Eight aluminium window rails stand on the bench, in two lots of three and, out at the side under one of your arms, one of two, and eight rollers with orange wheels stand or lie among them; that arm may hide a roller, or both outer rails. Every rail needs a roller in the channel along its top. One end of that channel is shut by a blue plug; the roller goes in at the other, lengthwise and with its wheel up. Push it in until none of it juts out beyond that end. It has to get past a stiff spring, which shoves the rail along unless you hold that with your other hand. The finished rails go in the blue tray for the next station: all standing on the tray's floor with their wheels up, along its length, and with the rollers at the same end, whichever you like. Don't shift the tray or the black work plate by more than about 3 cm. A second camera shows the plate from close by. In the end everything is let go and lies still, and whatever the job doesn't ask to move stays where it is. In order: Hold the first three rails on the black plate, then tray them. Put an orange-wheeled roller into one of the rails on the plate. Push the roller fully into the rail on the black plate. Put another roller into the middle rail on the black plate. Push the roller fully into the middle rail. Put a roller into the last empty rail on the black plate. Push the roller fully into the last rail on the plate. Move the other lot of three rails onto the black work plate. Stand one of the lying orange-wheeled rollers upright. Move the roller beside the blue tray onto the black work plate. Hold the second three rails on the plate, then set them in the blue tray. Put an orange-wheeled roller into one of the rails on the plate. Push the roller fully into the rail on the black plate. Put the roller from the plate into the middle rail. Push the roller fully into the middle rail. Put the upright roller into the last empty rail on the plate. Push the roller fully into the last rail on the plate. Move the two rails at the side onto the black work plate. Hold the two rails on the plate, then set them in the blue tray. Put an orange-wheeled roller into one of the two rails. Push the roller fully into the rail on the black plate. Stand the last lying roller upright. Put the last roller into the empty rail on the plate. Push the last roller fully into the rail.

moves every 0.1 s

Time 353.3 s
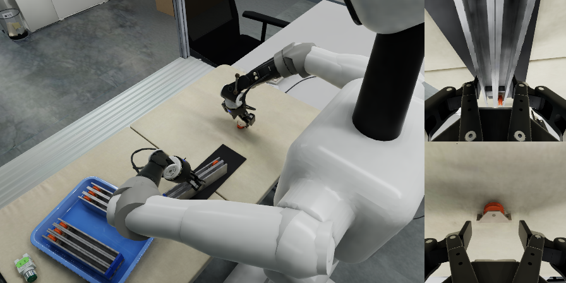C548 R526714468529590533422502563065e562621439 L486705394542584535564500423043e464626321

R501517498
R501509499e492503494
R501504499e494498497
R499499502501500500477
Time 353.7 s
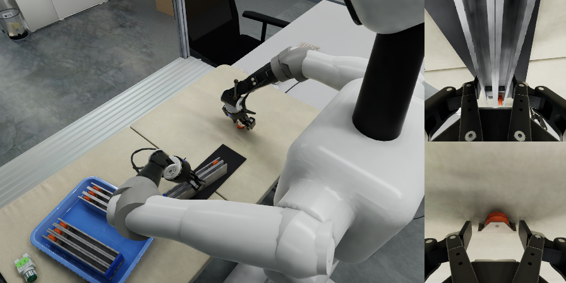C548 R526718467529590532422503563065e560623437 L486705394542584535564500423043e464626321

R499499500500501500477
R499499501500501500485
R499499501501500500493
R499500500500500500493
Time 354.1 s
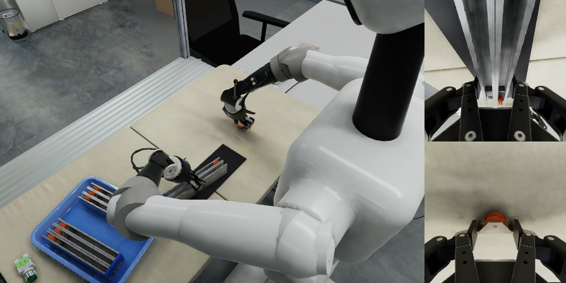C548 R526718467530590532423503563050e560623437 L486705394542584535564500423043e464626321

R500500500500500500493
R500496500501504505490
R499492500502508509490
R501492502502511512490
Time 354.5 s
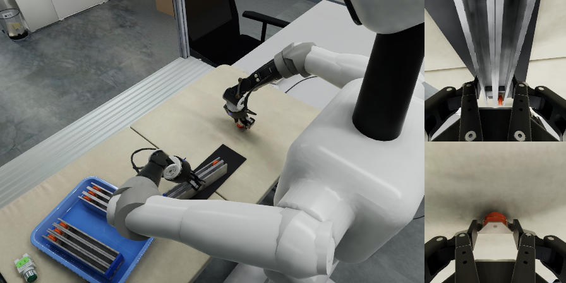C548 R526716467525591532426497567050e563621439 L486705394542584535564500423043e464626321

R500495502502512513490
R502496502502512513490
R501496501502512514490
R503497500502513514490
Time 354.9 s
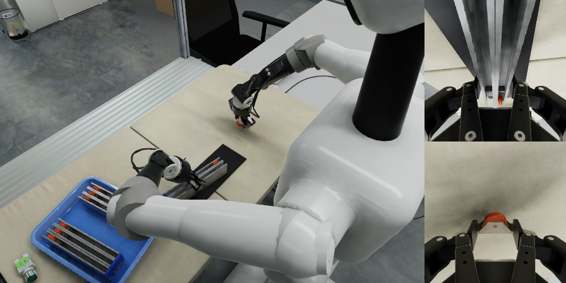C548 R525713468510594533444478580050e573618445 L486705394542584535564500423043e464626321

R504499500502513513490
R505499500502512513490
R505499500502512514490
R505500500502512514490
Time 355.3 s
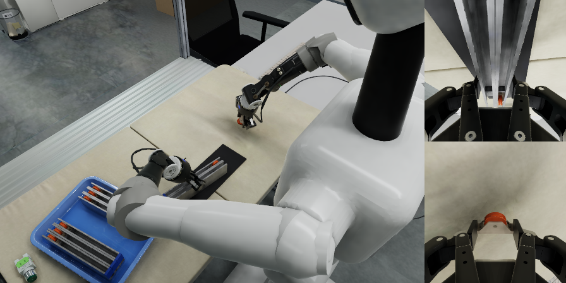C548 R525712469498594535463467587050e582618447 L486705394542584535564500423043e464626321

R505500500502512513490
R505500499502512513490
R505501499502512513490
R506502500501512513490
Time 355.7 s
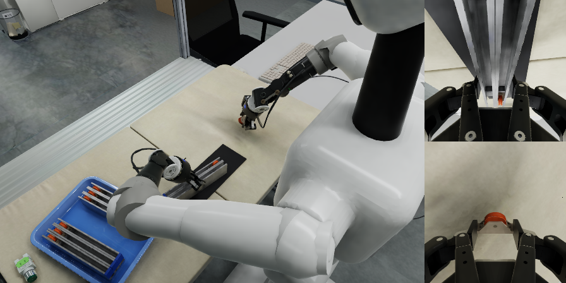C548 R526710469484590540490458590050e590621448 L486705394542584535564500423043e464626321

R506502500502512514490
R506502500502513513490
R506502499501512513490
R506502499502512513490
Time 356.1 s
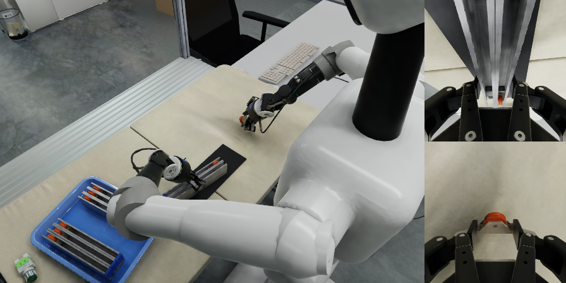C548 R528709470473584548515455588050e596625447 L486705394542584535564500423043e464626321

R507503499502513513490
R506504498501512513490
R506504498502512513490
R506504498502513513490
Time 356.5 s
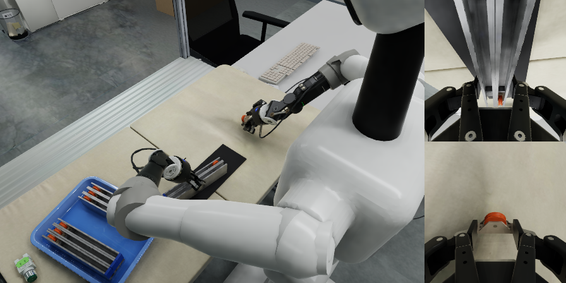C548 R529709471467576555537457582050e601631445 L486705394542584535564500423043e464626321

R506504497501512513490
R505504497501512513490
R505505497501512513490e518532477
R505506497501512513490e522542466
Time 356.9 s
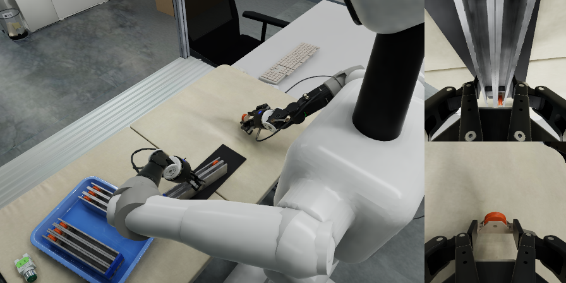C548 R530707472461565565562466571050e607642437 L486705394542584535564500423043e464626321

R511511496501514512490
R510512495500513513490
R507511495500513513490
R506508498501513513490e502530461
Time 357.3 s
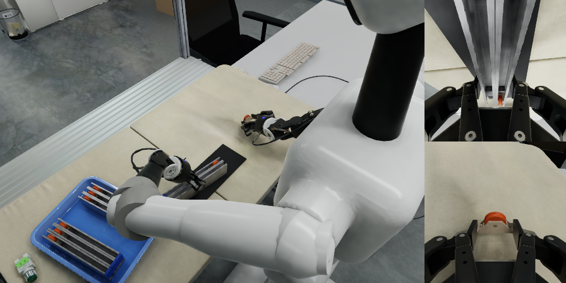C548 R533709472462555574580479557050e611657422 L486705394542584535564500423043e464626321

R505509496501513513490
R505509496501513513490
R503508497501513513490
R502510497500510511490e489519462
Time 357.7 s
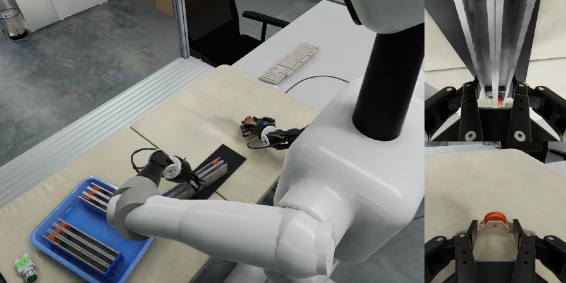C548 R534710472465546582590492542050e609665410 L486705394542584535564500423043e464626321

R502511497500508508490e489516465
R504509497499505504490
R501504497
R501502500
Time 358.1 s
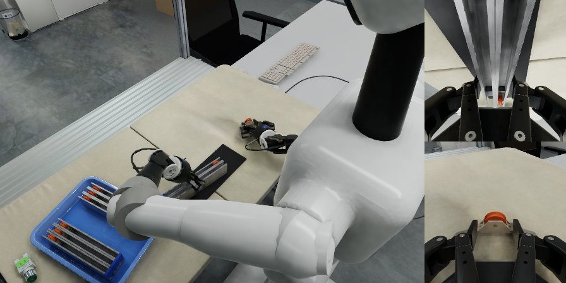C548 R535712471468544584593499536050e607669401 L486705394542584535564500423043e464626321

hold
hold
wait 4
R501500499500500500515
R501500499500500500515
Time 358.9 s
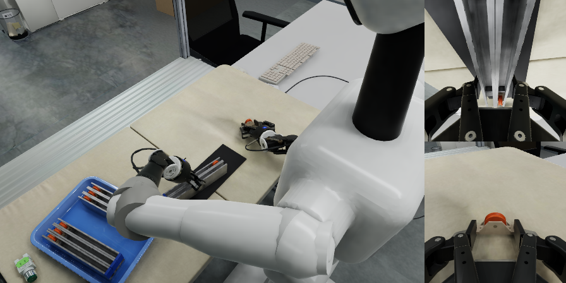C548 R535713471468544584593499536057e607669401 L486705394542584535564500423043e464626321

R500500500500500500510
hold
hold
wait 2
R500490500500498498500
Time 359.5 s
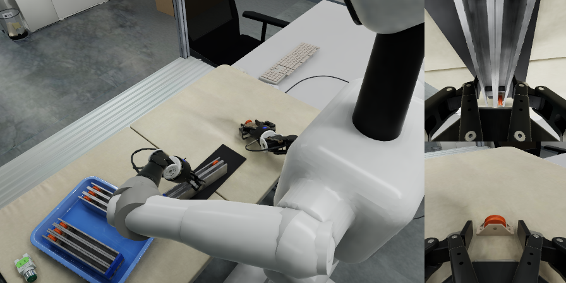C548 R535712471468544584593499537063e608668402 L486705394542584535564500423043e464626321

R500481500499495497500
R499484502498490494500
R500492502497486491500e519489517
R500494502497484490500e519488516
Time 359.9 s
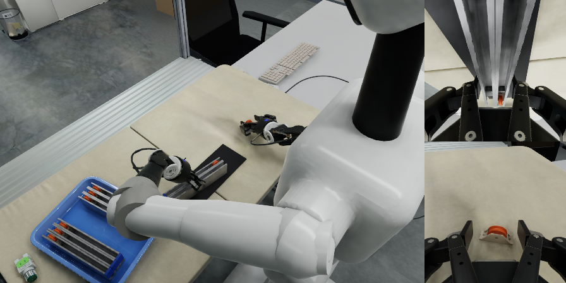C548 R534708471459552575585492552063e614664409 L486705394542584535564500423043e464626321

R503497500495485490500
R502496501496484489500
R500494503497484490500
R501494503496484490500e511483520
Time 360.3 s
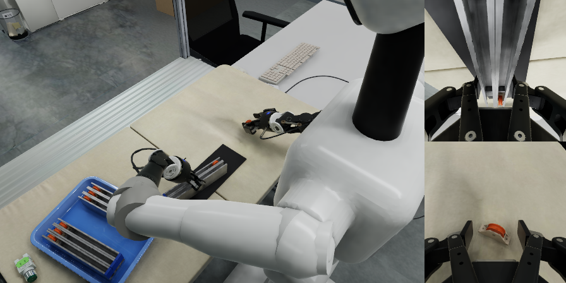C548 R533708470452564560569485571063e620657419 L486705394542584535564500423043e464626321

R501495503496484490500e509483518
R502495503497485490465
R502495503497485490465
R501494503496485490478
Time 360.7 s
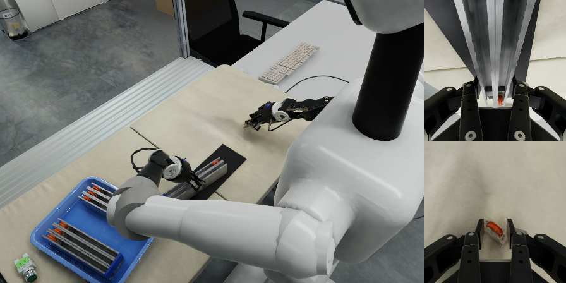C548 R533707470450574546551482584033e622651425 L486705394542584535564500423043e464626321

R502495504496485490495
R503496505497485490500
R503497505497485490500
R503497505496485490500
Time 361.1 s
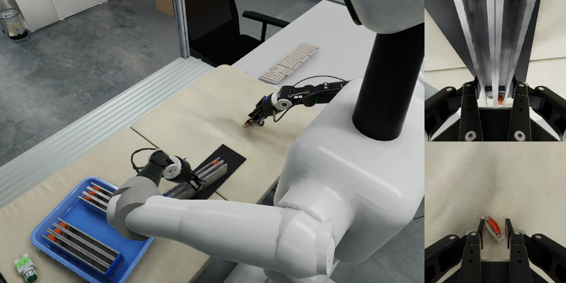C548 R533707469454585527523483596029e621643433 L486705394542584535564500423043e464626321

R503497505496485490500
R503497505497485490500
R503497505496485490500
R502497505496485490500
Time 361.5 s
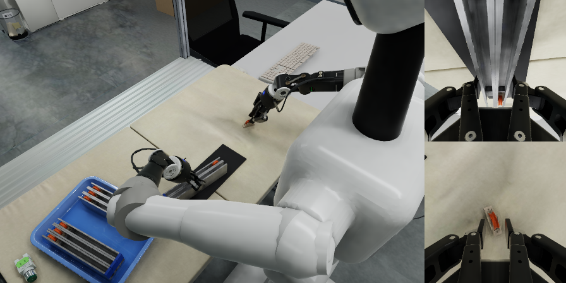C548 R534707470463592510498488599029e616638438 L486705394542584535564500423043e464626321

R502496506497485490500
R501497504496485490500
R501498504496485490500
R500498503496485491500
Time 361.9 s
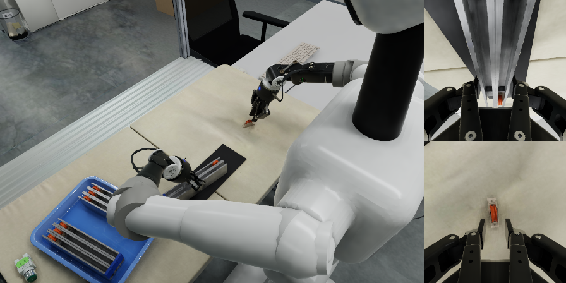C548 R536708470477597497473497596029e608635442 L486705394542584535564500423043e464626321

R499499502496485491500
R498499502498492495500e482490507
R497498503e493493504
R501498503
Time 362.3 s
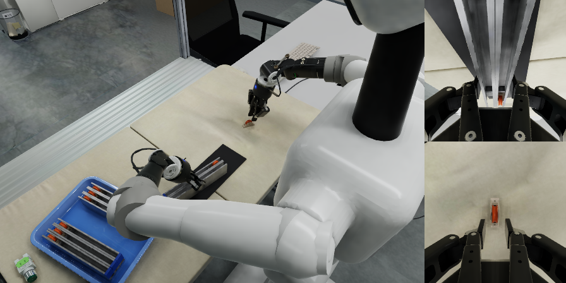C548 R535708470484598492464502593029e602632444 L486705394542584535564500423043e464626321

R501499502
hold
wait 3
R502507499
R502514498
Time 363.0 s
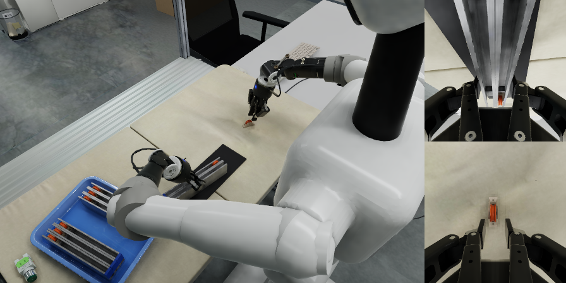C548 R535709470483598493464501593029e602632444 L486705394542584535564500423043e464626321

R502518497
R501518498e492499501
R501515498e492495503
R500508501
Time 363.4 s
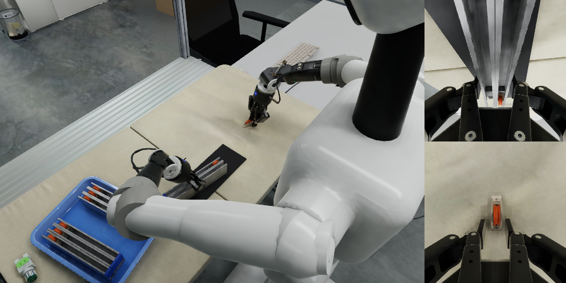C548 R536715470484598492464501593029e599633444 L486705394542584535564500423043e464626321

R499503501
hold
R500500500500500500476
R500501499500500500476
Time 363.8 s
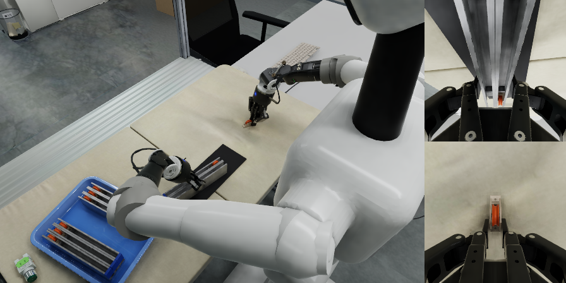C548 R536716470484598492464501593018e599633444 L486705394542584535564500423043e464626321

R500501499500500500488
R500501500500500500493
R500501499500500500493
R500501499500500500493
R499487496500498500490
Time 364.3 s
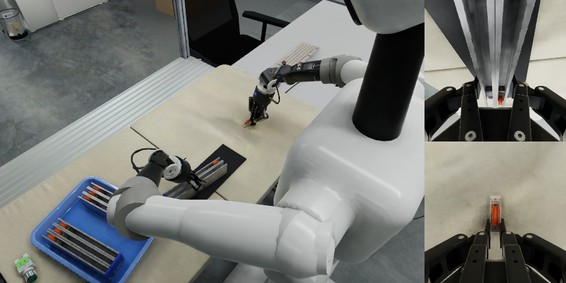C548 R536715469484598492464501593013e599632444 L486705394542584535564500423043e464626321

R498474493500496500490
R492479484500495500490
R488491473500495500490e502491504
R488497467500494501490e500493503
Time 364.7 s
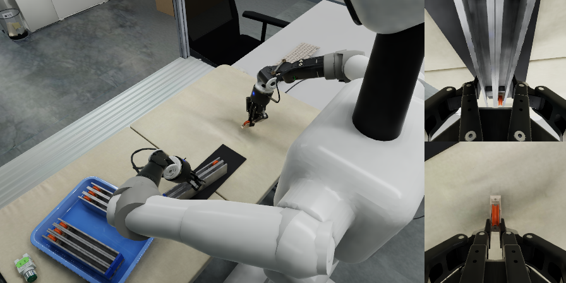C548 R532709460485598491458502591013e601629445 L486705394542584535564500423043e464626321

R489497469501493500490
R489498467500493500490
R487499465499494501490
R488501465499494500490
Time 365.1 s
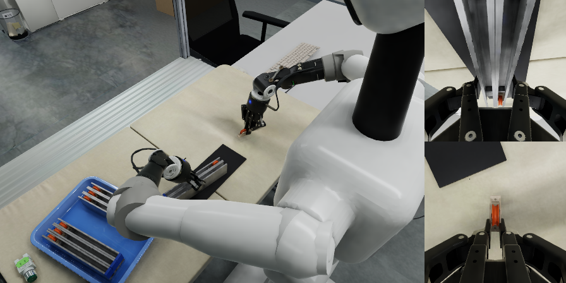C548 R528708447485598491450501587013e600630445 L486705394542584535564500423043e464626321

R488501464499493500490
R487501464500493500490
R488501464500493500490e487503498
R488501464499493500490e486503498
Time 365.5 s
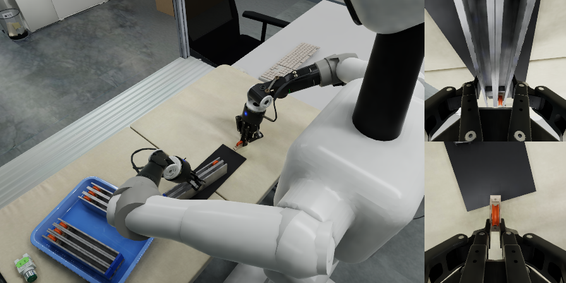C548 R523709433487599489442501582013e596632444 L486705394542584535564500423043e464626321

R488498469500494500490
R492499481500497501490
R493499485499497501490
R494500484500497500490
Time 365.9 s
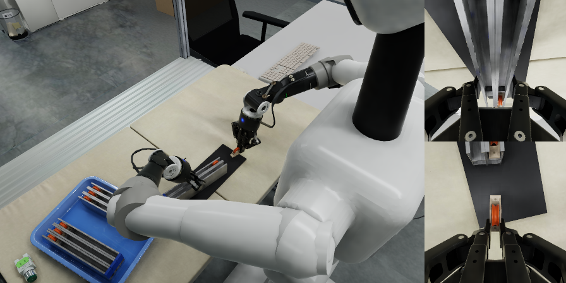C548 R520708426487598488439501579013e593633443 L486705394542584535564500423043e464626321

R493500482500497500490
R494500485500497500490
R496500489
R496500492500498501490
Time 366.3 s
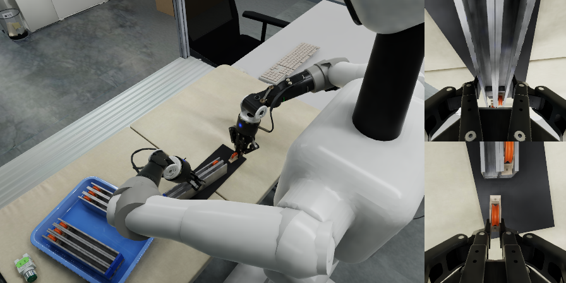C548 R518708420488599488436502577013e590635442 L486705394542584535564500423043e464626321

R495500493
R495500492
R495500493500498500490
R495499493
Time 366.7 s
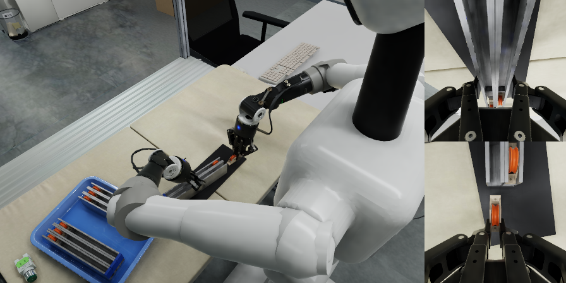C548 R516708417488598488434501576013e588635442 L486705394542584535564500423043e464626321

R496499496
R498500498
hold
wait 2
R498500499500501500490
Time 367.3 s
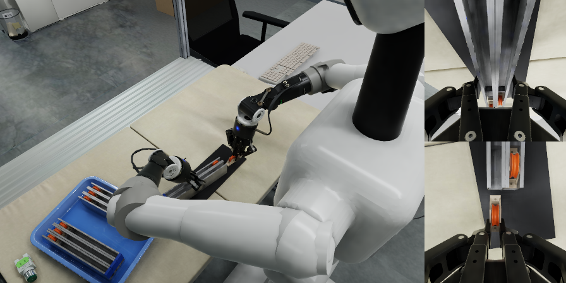C548 R515708416488598488434501575013e587636441 L486705394542584535564500423043e464626321

R497500498500503500490
R496500496
R495500494
R495500494
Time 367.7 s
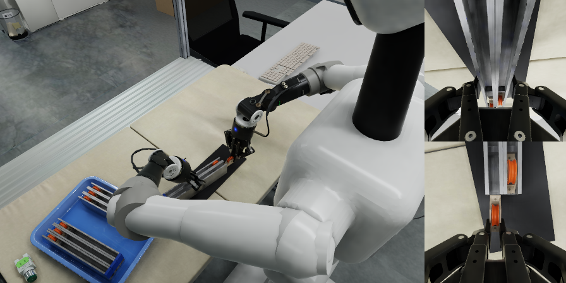C548 R514708415487598488436501577013e586636441 L486705394542584535564500423043e464626321

R496500496
R498499498
hold
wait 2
R496501497
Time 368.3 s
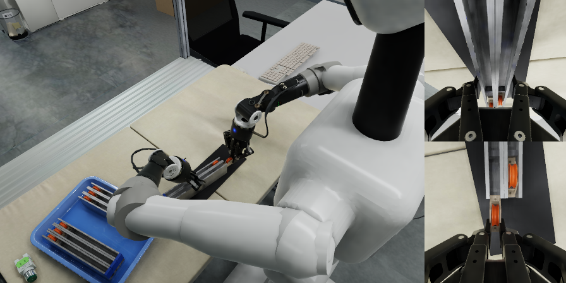C548 R513708414487598488436501577014e585637440 L486705394542584535564500423043e464626321

R493503495
R488502491
R485501488
R491501491500499500514
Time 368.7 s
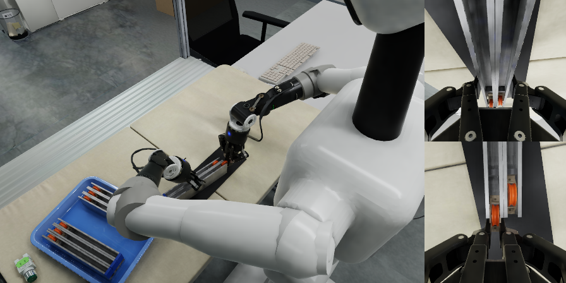C548 R509709411487598488436501577014e581638438 L486705394542584535564500423043e464626321

R498500497500499500510
R500500500500500500507
hold
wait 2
R509503507500499500500
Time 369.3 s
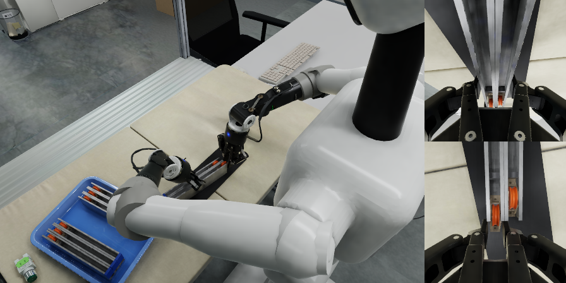C548 R508709411487598488436501576022e580638438 L486705394542584535564500423043e464626321

R516506513500498500500
R515506512
R508503505500499499483
R503501500500499500483
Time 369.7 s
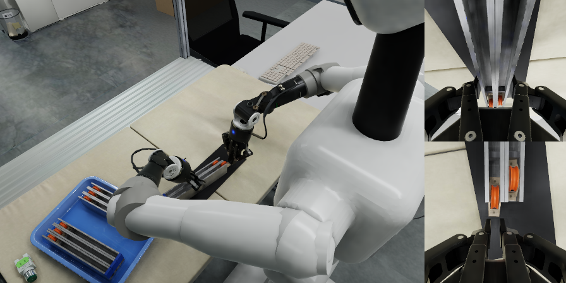C548 R512710414487598488434501575009e584637439 L486705394542584535564500423043e464626321

R501501500500500500491
hold
hold
hold
R501501500500500500505
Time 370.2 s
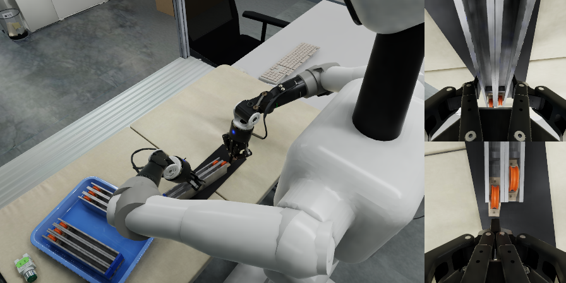C548 R512710414487598488434501575001e584637439 L486705394542584535564500423043e464626321

R496501496500500500505
R492500493
R490499491
R491499493
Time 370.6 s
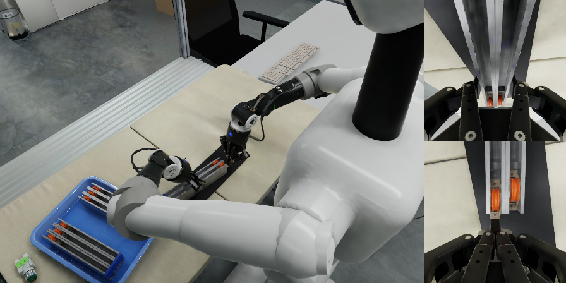C548 R510710412488598488434501576001e581638438 L486705394542584535564500423043e464626321

R495499496
R496498496
R494498495
R492497493
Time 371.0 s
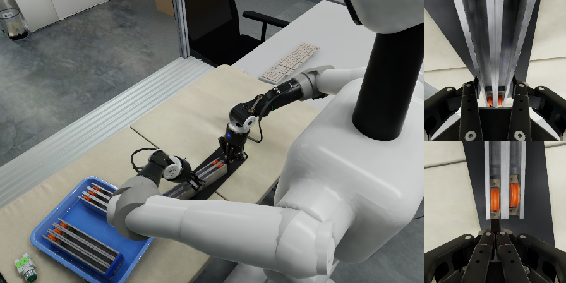C548 R508710411488599488435501576001e580639438 L486705394542584535564500423043e464626321

R491497492
R493498494
R495498495
R495497495
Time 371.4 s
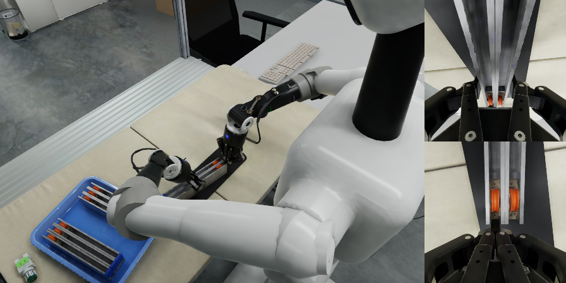C548 R508710410489599489435501576001e579639437 L486705394542584535564500423043e464626321

R495497495
R495497495
R495497495
R495497495
R495497495
R495497495
R495497495
R495497495
R495497495
R495497495
R495497495
R502498502
R509500508
R512487510499499500540
R512475509500499499540
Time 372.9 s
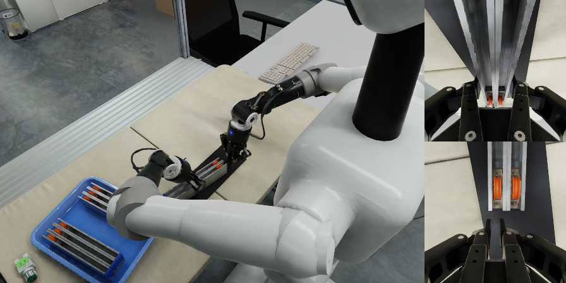C548 R511707412489598487434502575024e582637439 L486705394542584535564500423043e463626320

R503461506500500501540 L500486499499496500490
R500454503500500501540 L500472499499493500490
R498457502501500501540 L495461502501487500490
R498464503501500501529 L491458503502481501490
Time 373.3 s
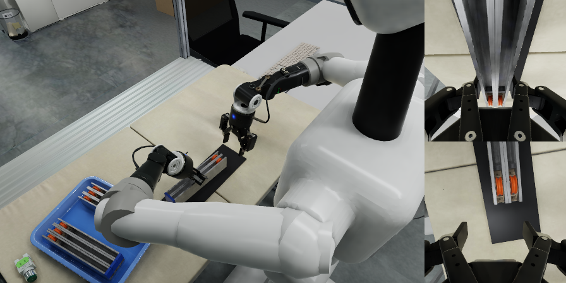C548 R512691413489598487434503575080e584630444 L486696393536585538575498433043e460622314

R498480502501500501514 L484464497502480500490
R498493502 L476469493502481500490e492498465
L468481488501480501490e495506464
L468492484501479499490
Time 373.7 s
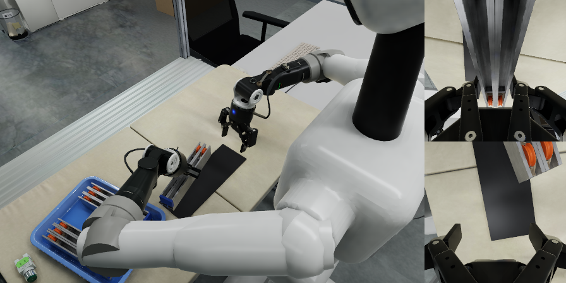C548 R512687413488598487434502575089e584628444 L477687389523585548591499458043e457620302

L467497483500480499490
L465496484501480500490
L465496484501480500490e503512471
Re499493503 L466497484501480500490e505516472
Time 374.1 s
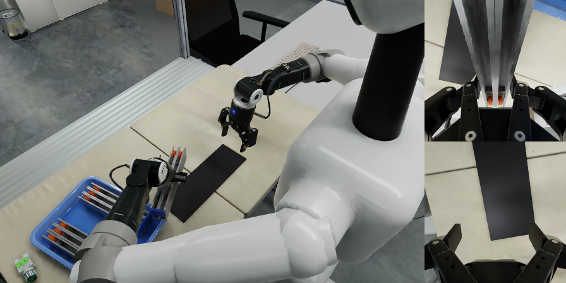C548 R512687413488598488434501575089e584628444 L464686383510585552598500482043e457622292

Re499493503 L468500483501479499490
L467499482500480500490
L466497484500480500490
L466496484501480500490e507513483
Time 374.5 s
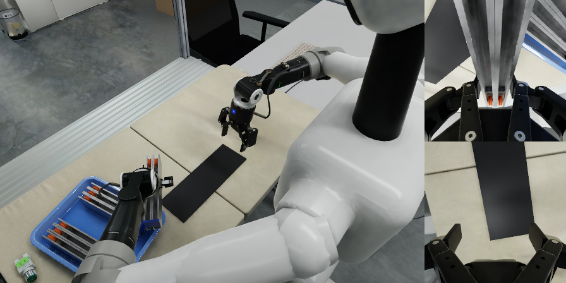C548 R511687413488599488434501575089e583626445 L449686375492585553599499515043e458625283

L465496484501481501490e509517483
L468501482501480500490
L467500482501480500490
L465497483501480500490
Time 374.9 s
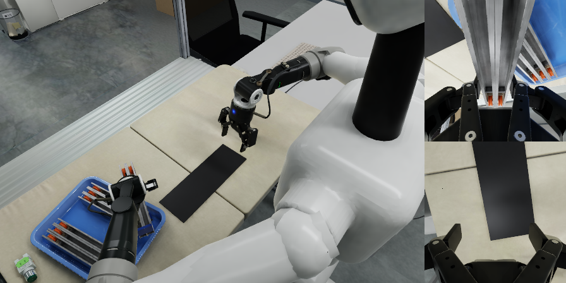C548 R512687413488599488434501575089e583626445 L436687367478585548590499543043e461629278

L464496484500480501490e507514495
L465496484501480501490e509518497
L470501484501480499490
L470499484500481500490
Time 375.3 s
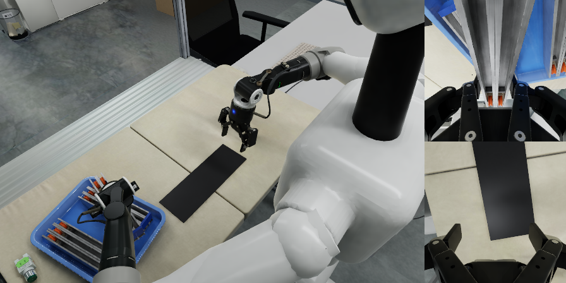C548 R512687413488599488434501575089e583626445 L424687360466585540576500565043e463633277

L480495493501489501490e505511503
L483496495502491500490e506513504
L483500492501489499490
L481498491500489501490
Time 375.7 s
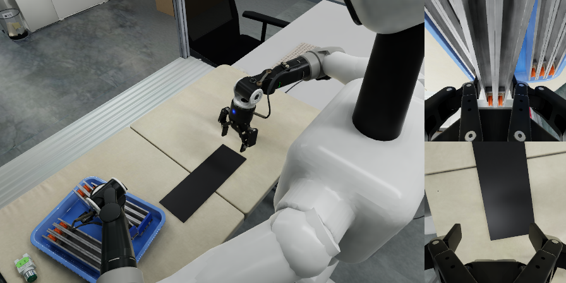C548 R512687413488599488434501575089e583626445 L416687355459585533562500578043e465637279

L484495496501492501490
Re499495502 L487496498502493501490e504508506
Re499495502 L489498498502493501490e505510506
L493504498501494500490
